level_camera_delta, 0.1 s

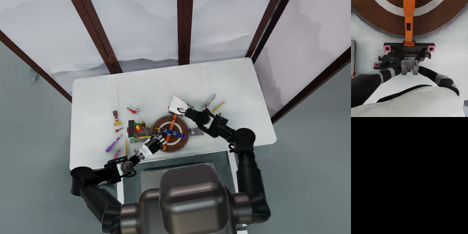R -14 1153 490, 4 97 24, -96 -3 28, 22, tips -30 132 183, -35 170 191, -34 130 137, -57 133 135, -75 133 133. L -85 1073 335, 48 -68 55, 22 70 68, 27, tips 47 128 182, 54 171 190, 48 129 136, 70 130 131, 89 132 128. Camera 1244, -1 93 36, 100 2 0

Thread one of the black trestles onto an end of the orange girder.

R499499498501500499478t500500500i500500500 L500500500500500500505t500500500i500500500r500500500
